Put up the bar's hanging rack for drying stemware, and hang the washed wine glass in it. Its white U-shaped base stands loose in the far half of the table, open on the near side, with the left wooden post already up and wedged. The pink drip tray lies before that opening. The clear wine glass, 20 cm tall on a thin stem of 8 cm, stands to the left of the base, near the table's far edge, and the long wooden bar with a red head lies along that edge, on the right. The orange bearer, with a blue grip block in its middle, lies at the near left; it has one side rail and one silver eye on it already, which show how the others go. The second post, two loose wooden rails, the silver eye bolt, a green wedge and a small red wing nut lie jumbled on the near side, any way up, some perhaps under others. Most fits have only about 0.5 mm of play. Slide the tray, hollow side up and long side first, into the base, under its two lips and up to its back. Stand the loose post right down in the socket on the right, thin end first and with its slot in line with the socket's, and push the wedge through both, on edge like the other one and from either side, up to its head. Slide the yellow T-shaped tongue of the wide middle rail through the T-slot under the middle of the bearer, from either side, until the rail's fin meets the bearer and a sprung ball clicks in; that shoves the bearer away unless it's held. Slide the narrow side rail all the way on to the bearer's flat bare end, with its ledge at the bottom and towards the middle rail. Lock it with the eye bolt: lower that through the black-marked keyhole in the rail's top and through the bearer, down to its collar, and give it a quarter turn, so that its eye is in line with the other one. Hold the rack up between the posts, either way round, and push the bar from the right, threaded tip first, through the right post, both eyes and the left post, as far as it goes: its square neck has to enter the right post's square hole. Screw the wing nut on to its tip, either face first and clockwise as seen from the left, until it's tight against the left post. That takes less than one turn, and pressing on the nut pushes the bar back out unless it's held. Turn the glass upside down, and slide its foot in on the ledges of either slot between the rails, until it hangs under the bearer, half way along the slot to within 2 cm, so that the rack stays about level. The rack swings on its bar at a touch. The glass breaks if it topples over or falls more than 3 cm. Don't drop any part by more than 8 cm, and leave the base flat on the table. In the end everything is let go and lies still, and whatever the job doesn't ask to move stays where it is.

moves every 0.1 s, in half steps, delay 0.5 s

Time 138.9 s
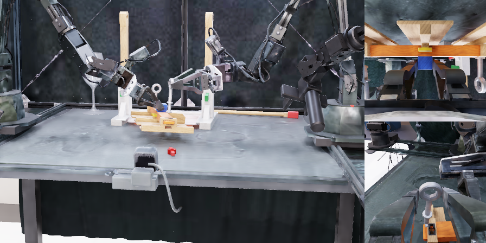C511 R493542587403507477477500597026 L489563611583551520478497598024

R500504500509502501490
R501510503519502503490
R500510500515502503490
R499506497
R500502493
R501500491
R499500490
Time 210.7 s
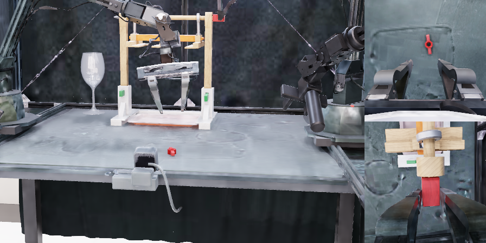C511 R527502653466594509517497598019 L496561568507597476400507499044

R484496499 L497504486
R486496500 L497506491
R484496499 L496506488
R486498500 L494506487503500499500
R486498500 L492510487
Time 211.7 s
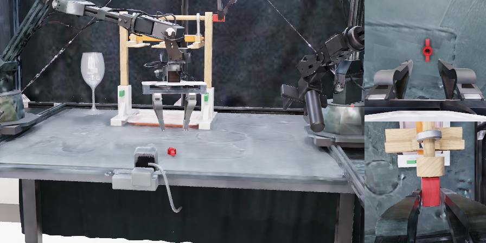C511 R527502653466594509517497598019 L496571564499600500401499488044

R486496500 L494490491
R486498500 L496490495
R486498500 L498490499
R486496500 L499490502
R484496499 L500492500
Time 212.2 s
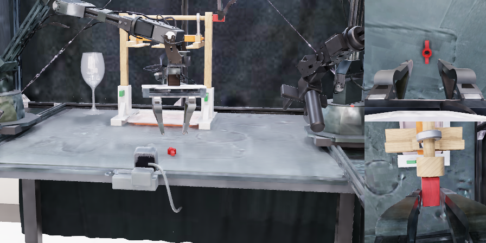C511 R527502653466594509517497598019 L496571562499600500401499488044

R486498500 L500494500
R486498500
R486498500
R486498500
R486498500
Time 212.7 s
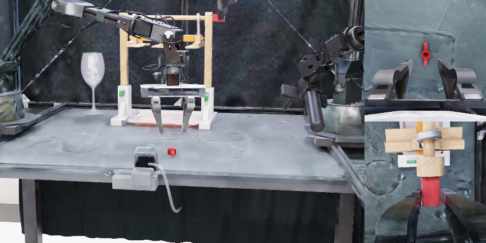C511 R527502653466594509517497598019 L496571562500600500401500489044

R486498500
R486498500 L500516500
R486496500 L500534500
R486496500 L499544502
R486498500 L497546501
R486498500 L497546501
R486498500 L497540501
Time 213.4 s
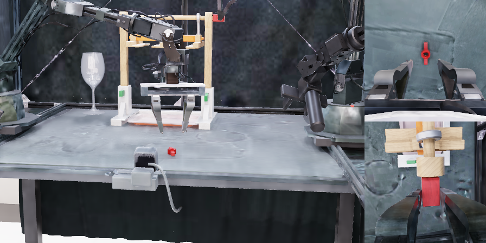C511 R527502653466594509517497598019 L496571562500600500401500489044

R486498500 L496540502
R486498500 L496538502
R486498500 L494540501
R486498500 L493542503
R486498500 L493542503
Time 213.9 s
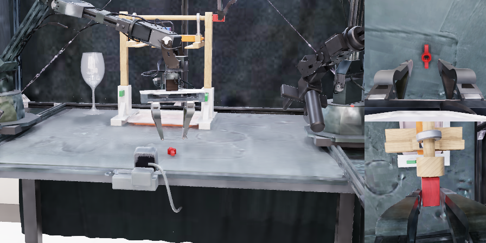C511 R527502653466594509517497598019 L496575562502600499401502489044

R486498500 L493540503
R486498500 L496532502
R486498500 L496528502
R486498500 L496524502
R486498500 L496524502
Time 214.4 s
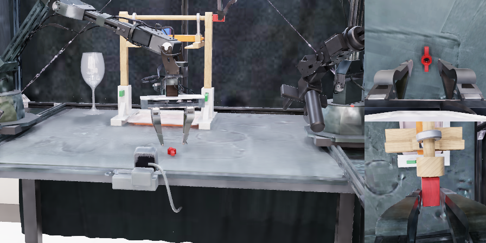C511 R527502653466594509517497598019 L496578562502600499401502489044

R486498500 L496524502
R486498500 L496516502
R486498500 L499510502
R486498500 L499506502
R486498500
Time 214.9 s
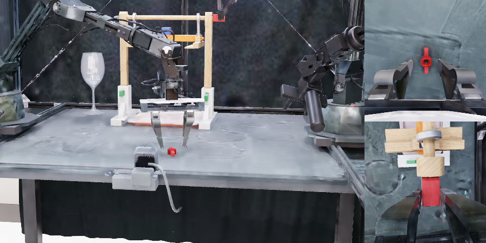C511 R527502653466594509517497598019 L496580562501600499401501489044

R486498500
R486498500
R486498500 L500500500500500500460
R486498500 L500500500500500500460
R486498500 L500500500500500500469
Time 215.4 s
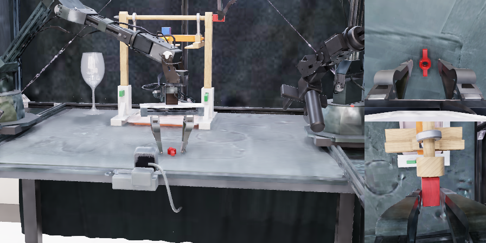C511 R527502653466594509517497598019 L495583562500600500401500489044

R486498500 L500500500500500500481
R486498500 L500500500500500500481
R486498500 L500500500500500500481
R486498500 L500478500
R486498500 L500458500
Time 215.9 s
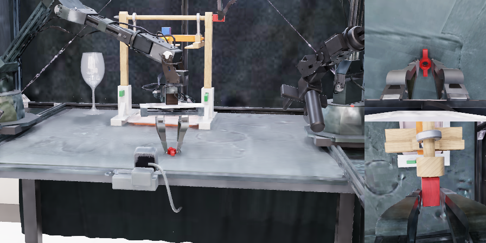C511 R527502653466594509517496598019 L495583562500600500401500489019

R486498500 L493428507491492496490
R486498500 L489402512479484491490
R486498500 L477396528470474487490
R486498500 L468410544467468488490
R486498500 L460422553465464488490
R486498500 L454430554465464488490
R486498500 L450436553465466488490
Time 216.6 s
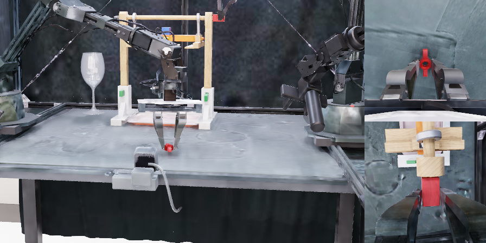C511 R527502653466594509517496598019 L493576562499600496401499486019

R486498500 L450438553465466488490
R486498500 L448442552465468491490
R486498500 L448444552465466491490
R486498500 L449446555465466491490
R486496500 L450448553465466491490
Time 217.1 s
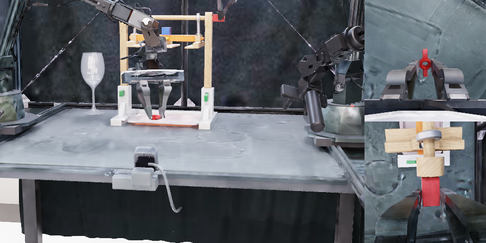C511 R527502653466594509517496598019 L484561572510596473407499463019

R486498500 L448448552465466491490
R486498500 L448450552464466493490
R486496500 L448450552464464493490
R486498500 L450452553464464493490
R486498500 L449454555464466493490
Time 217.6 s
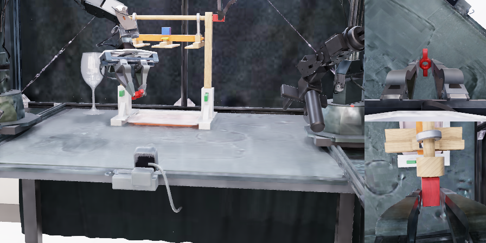C511 R527502653466594509517496598019 L472548583525585454418494443019

R486498500 L451454556463466494490
R486498500 L457456558463466494490
R486498500 L462458561463468494490
R486496500 L477474542473478497490
R486496500 L481476547473478497490
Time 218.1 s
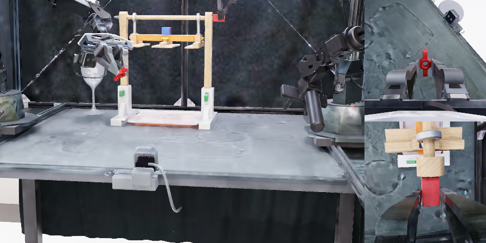C511 R527502653466594509517496598019 L461537595543570443433483428019

R486496500 L480472552470476494490
R486496500 L487478549473478497490
R486496500 L490476554473476497490
R484496499 L489474560469476496490
R484496499 L493480553474480495490
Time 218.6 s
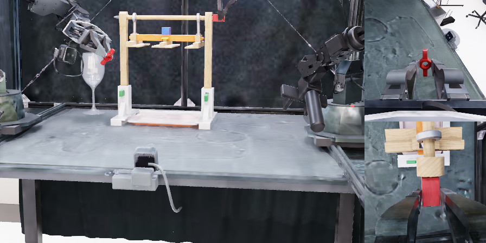C511 R527502653466594509517496598019 L453528606558555440446470421019

R484496499 L494480559473478494490
R484496499 L495478564467476495490
R485498497 L497482555473478497490
R484498499 L496480560472476496490
R484496499 L494476566467474495490
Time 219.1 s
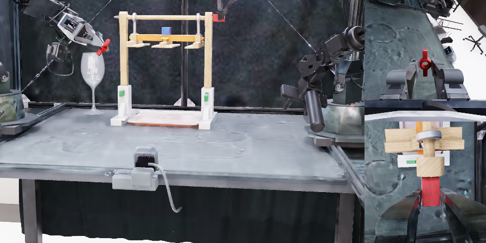C511 R527502653466594509517496598019 L449522618571542443459459419019

R484496499 L496482560472478496490
R485498497 L495478564470478494490
R484498499 L495472572467474492490
R484496499 L497476563473478494490
R485498497 L496472567474476492490
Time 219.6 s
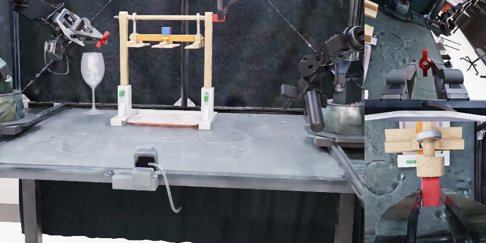C511 R527502653466594509517496598019 L447517630580530448469447421019

R484498499 L495468576470474492490
R484496499 L496474567476478493490
R484496499 L494472570474478492490
R484498499 L493468575471476490490
R484498499 L494472566477478492490
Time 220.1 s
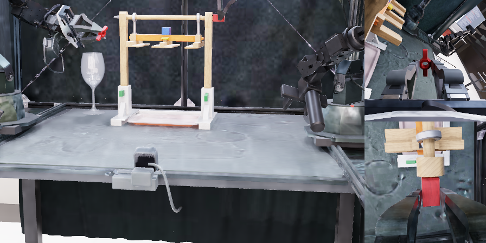C511 R527502653466594509517496598019 L445513641588519457478434428019

R485498497 L497476563478480493490
R485498497 L500476558478482493490
R484496499 L499478559478480493490
R485498497 L498480554483482493490
R484498499 L498484542487486494490
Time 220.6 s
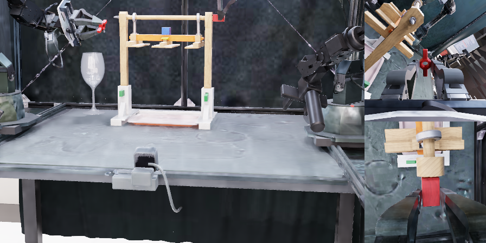C511 R527502653466594509518496598019 L444508654595508470486423437019

R485498497 L505486535489492495490
R485498497 L510488531491494496490
R484496499 L513490528492494497490
R484496499 L516490523493494496490
R485498497 L517490521493496496490
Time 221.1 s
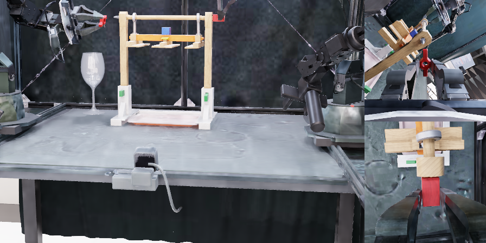C511 R527502653466594509518496598019 L443504662598503479490417445019

R484498499 L518490519492496497490
R485498497 L513492516492498497490
R485498497 L508494513495498497490
R485498497 L505494511495500497490
R485498497 L504494512
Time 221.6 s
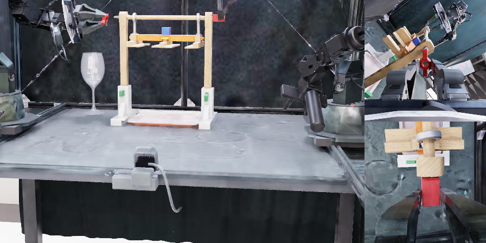C511 R527502653466594509518496598019 L445503666598501483492416446019

R484496499 L505496511
R485498497 L505496511
R485498497 L503494507
R485498497 L502496504
R485498497
R485498497
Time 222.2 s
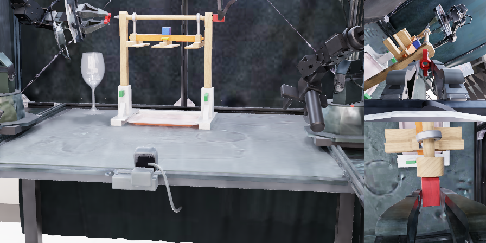C511 R527502653466594509518496598019 L446503667599501483492415448019

R485498497
R485498497
R485498497 L503500499
R485498497 L506500499
R485498497 L508498496
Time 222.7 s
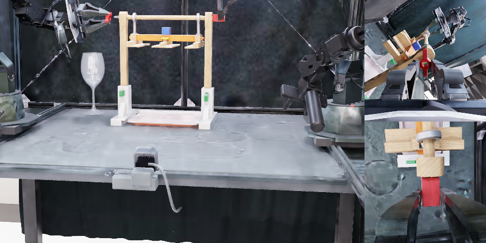C511 R527502653466594509518496598019 L447502668599500483491414449019

R485498497 L508498496
R485498497 L509498497
R485498497 L512498496
R485498497 L515498496
R485498497 L515498496
R485498497 L514498497
R485498497 L513498499
R484496499 L510498499
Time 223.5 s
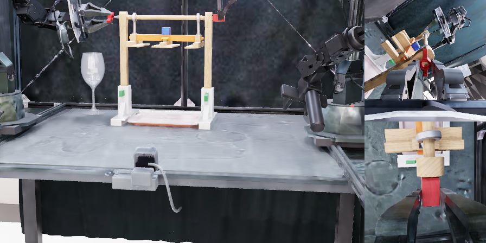C511 R527502653466594509518496598019 L449502667599500483491414450019

R484496499 L504500501
R485498497
R485498497
R485498497
R485498497
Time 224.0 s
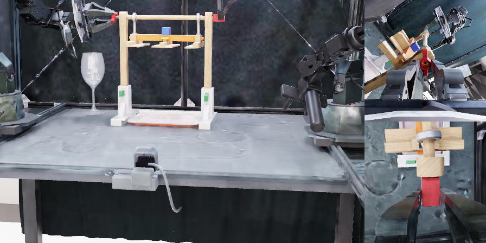C511 R527502653466594510518496598019 L452502666599500483491414449019

R485498497
R485498497
R485498497 L502500501490500501490
R485498497 L503500499479500503490
R485498497 L504500498471500504490
R485498497 L504500498468500505490
R485498497 L503498495468500505490
R485498497 L502496497468500505490
R485498497 L502496497468500505490
R485498497 L503496499469500506490
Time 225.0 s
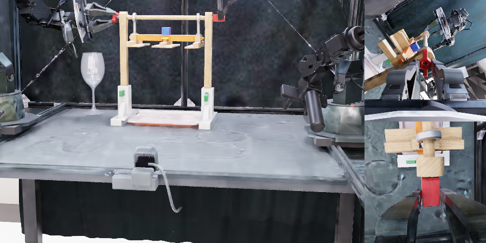C511 R527502653466594510518496598019 L452502666599500483493410458019

R485498497 L502498501469500506490
R485498497 L502498501469500506490
R485498497 L502500501469500506490
R485498497 L501500498469500506490
R485498497 L501500498468498505490
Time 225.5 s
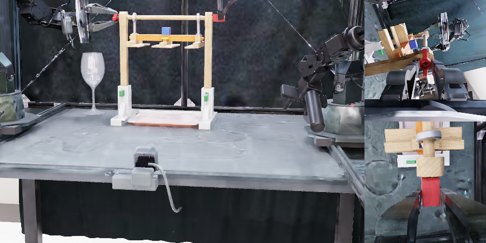C511 R527502653466594510518496598019 L453502666599499483496402482019

R485498497 L502498497468498505490
R485498497 L502498497469500506490
R485498497 L503498499468500505490
R485498497 L502500501479500503490
R485498497 L500500500492500502490
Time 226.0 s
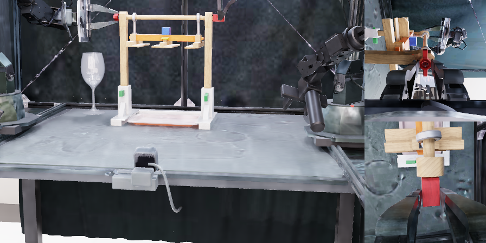C511 R527502653466594510518496598019 L453502665598500483501400506019

R485498497 L497500501
R485498497 L494500501
R485498497 L500500500
R485498497
R485498497
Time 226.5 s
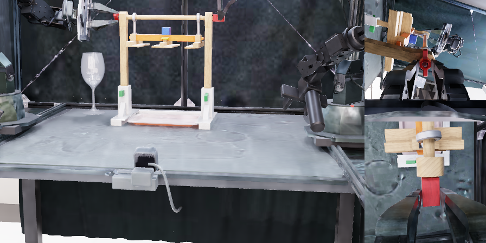C511 R527502653466594510518496598019 L454502665599500483504403524019

R486498500
R485498497
R485498497
R485498497
R485498497
R485498497
R485498497
R485498497
R485498497
R485498497 L500500500546500492490
R485498497 L500500500590500483490
R485498497 L499500502614500477490
R485498497 L501500503617500477490
R485498497 L502500501617498477490
R485498497 L502500501617498477490
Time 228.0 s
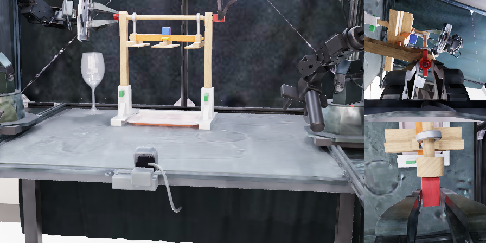C511 R527502653466594510518496598019 L454502665599500483503401516019

R485498497 L502500501617500477490
R485498497 L502500501617500477490
R485498497 L502500501617500477490
R485498497 L502498501617500477490
R485498497 L504500501618500478490
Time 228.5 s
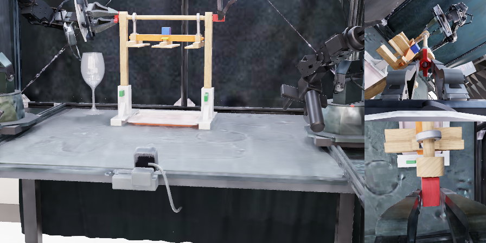C511 R527502653466594510518496598019 L454502666599500483488431428019

R485498497 L507500500619500476490
R485498497 L509498501621500477490
R485498497 L507500500621500477490
R485498497 L504500498610502480490
R485498497 L503498499599502482490
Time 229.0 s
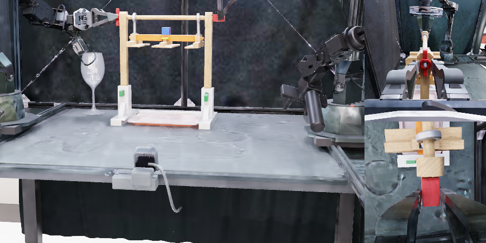C511 R527502653466594510518496598019 L454501666598500483483520404019

R485498497 L503498499593502483490
R485498497 L503500499593500483490
R485498497 L502500501576500483490
R485498497 L500498500561500488490
R485498497 L501500498552500491490
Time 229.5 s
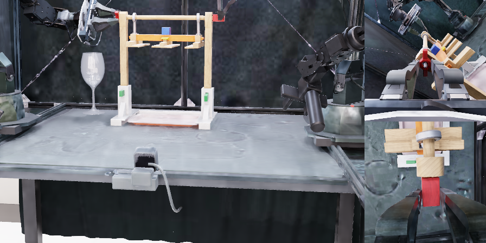C511 R527502653466594510518496598019 L455501665598500482492590456019

R485498497 L500500500550500490490
R485498497 L500500500550500490490
R485498497 L500500500552500491490
R485498497 L500500500553500490490
R485498497 L500500500500500500490
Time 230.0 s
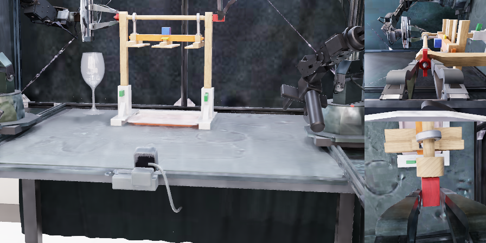C511 R527502653466594510518496598019 L455501665598500482502599510019

R485498497 L500500500500500500490
R485498497
R485498497 L500500500508500498490
R485498497 L500500500508500498490
R491498499501498503518 L500500500508500498514
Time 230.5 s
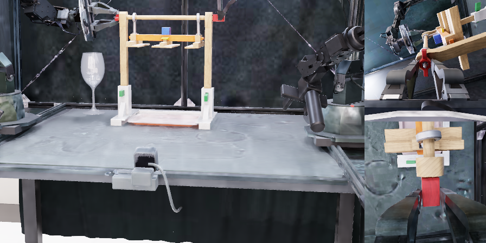C511 R527502653466594510518496598019 L455501664598500482507593536020

R498500499500500500518 L500500500508500498514
R506480499500500500515 L479500503507500500512
R519462501 L458498508
R533454491503496495500 L433508510512496501500
R543456478507490490500 L420518512521494502500
R544460477508488491500 L428524507521494504500
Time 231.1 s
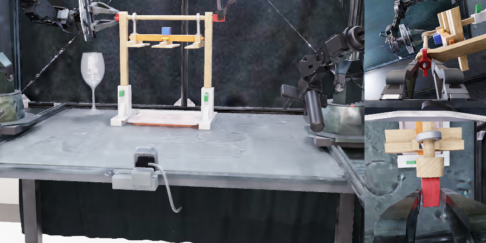C511 R526502653465593509517497599033 L455501665598500482507594535030

R545474465512484489500 L428536503523494506500
R546488456513480484500 L429548498527494506500
R544498455513480484500 L435550497526494505500
R546510453512480482500 L436552495526494505500
R547514452512478482500 L436556495527494506500
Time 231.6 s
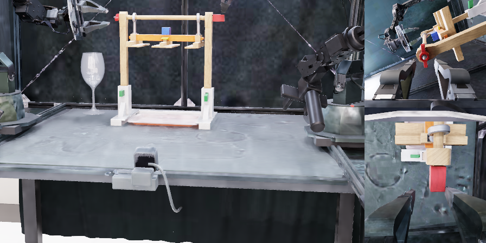C511 R531495649469595509510494599036 L443502667599502483505589545032

R542516456511480481500 L438554495523492506500
R543518454511480481500 L441558499523492506500
R544522452512480479500 L440562503524492504500
R542520456511480481500 L445560504521494504500
R535530458511478481495 L452564514521492504500
